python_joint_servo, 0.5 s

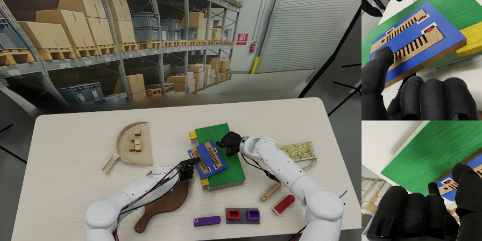R joints -19 -50 -6 -61 -29 -26 1, 583 -178 127, -18 37 -91, -90 -43 0, 39, tips 7 -112 206, 12 -163 200, -3 -123 128, 10 -123 116, 29 -121 107. L joints 27 -68 13 -65 -121 11 19, 540 -51 89, 55 -83 0, 0 0 -100, 37, tips -9 121 222, -7 165 205, -14 122 126, 0 125 114, 14 123 106. Camera 61 51 1369, 49 -2 -87, -7 -100 -1
right.servo_j([-0.330, -0.871, -0.103, -1.066, -0.511, -0.460, 0.013])
right.gripper.move(0.039)
right.move_thumb(0.007, -0.112, 0.206)
right.move_index(0.012, -0.163, 0.200)
right.move_middle(-0.003, -0.123, 0.128)
right.move_ring(0.010, -0.123, 0.116)
right.move_little(0.029, -0.121, 0.107)
left.servo_j([0.478, -1.181, 0.219, -1.139, -2.104, 0.194, 0.333])
left.gripper.move(0.037)
left.move_thumb(-0.009, 0.121, 0.222)
left.move_index(-0.007, 0.165, 0.205)
left.move_middle(-0.014, 0.122, 0.126)
left.move_ring(0.000, 0.125, 0.114)
left.move_little(0.014, 0.123, 0.106)

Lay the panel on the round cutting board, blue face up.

right.gripper.move(0.038)
left.servo_j([0.477, -1.181, 0.219, -1.139, -2.104, 0.194, 0.334])
left.gripper.move(0.000)
left.move_thumb(0.009, 0.137, 0.214)
left.move_index(0.001, 0.150, 0.198)
